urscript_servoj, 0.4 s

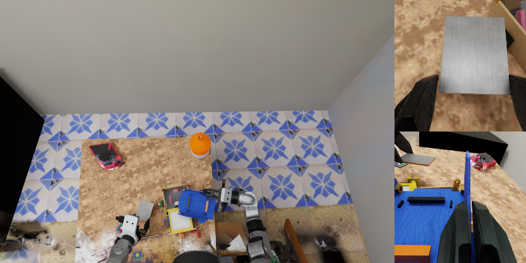R joints -38 -22 13 45 19 -29 71, 316 -32 128, 23 97 -11, 96 -20 21, 3. L joints 19 46 7 -30 -43 35 -7, 240 203 71, 75 -26 -61, -28 -96 6, 56. Camera 73 13 1146, 44 -3 -90, -3 -100 2
servoj([-0.6593, -0.3843, 0.2222, 0.7830, 0.3306, -0.5126, 1.2312]) # right
rq_move(247) # right
servoj([0.3294, 0.8037, 0.1220, -0.5155, -0.7527, 0.6168, -0.1145]) # left
rq_move(82) # left

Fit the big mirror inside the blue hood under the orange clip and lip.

rq_move(255) # right
servoj([0.1379, 0.9893, 0.0104, -0.4334, -0.6135, 0.3824, -0.5494]) # left
rq_move(208) # left
